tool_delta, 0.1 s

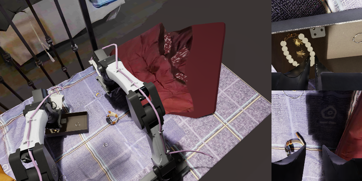R -115 846 497, -16 97 20, 80 0 60, 30. L -374 922 348, -1 97 25, 100 1 -3, 8. Camera 958, 0 86 52, 100 0 0

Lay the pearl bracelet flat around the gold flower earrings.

R500500500500500500499 L497495512502499501492
